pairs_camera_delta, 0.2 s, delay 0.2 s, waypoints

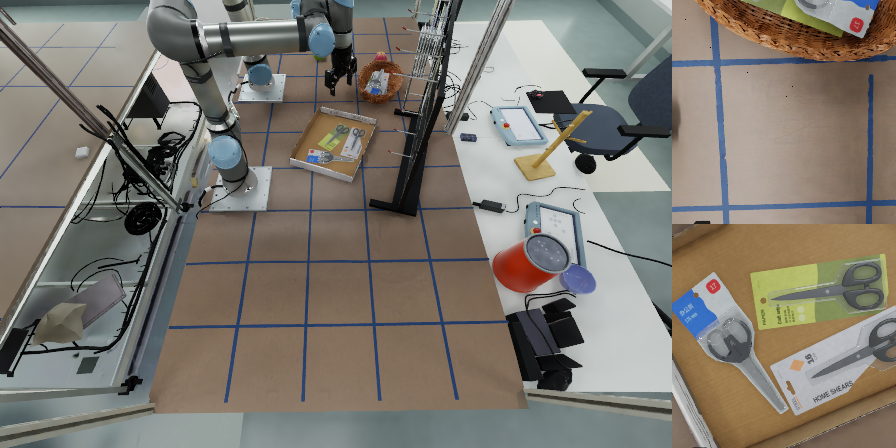R 20 -536 1070, 2 49 87, 71 -62 33, 88. L 34 -987 1281, 1 49 87, 1 87 -49, 87. Camera 997, -1 -48 -87

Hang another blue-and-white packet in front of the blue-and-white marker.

R: position x=-6 y=+96 z=+129 rotation rx=-0.8 ry=-7.6 rz=-15.4 | L: position x=+0 y=+0 z=+0
